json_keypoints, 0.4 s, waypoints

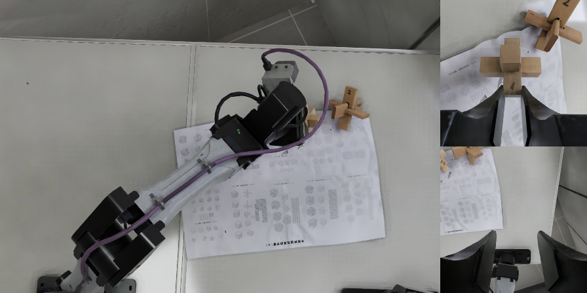R 278 -351 303, 46 1 -89, -1 -100 -2, 52. L 351 -110 74, 41 -54 -73, -13 -83 54, 19. Camera 146 42 1028, 17 1 -99, 4 -100 0
{"right": {"points": [223.2, -352.6, 410.3, 278.2, -314.6, 304.2, 277.6, -387.0, 302.7]}, "left": {"points": [301.5, -45.6, 161.8, 348.4, -126.4, 84.1, 353.6, -94.1, 63.3]}}

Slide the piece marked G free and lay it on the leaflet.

{"right": {"points": [247.2, -328.0, 379.6, 288.8, -265.5, 279.2, 276.5, -333.5, 257.8]}, "left": {"points": [279.3, -4.7, 193.2, 305.1, -80.8, 103.5, 314.7, -65.3, 95.3]}}
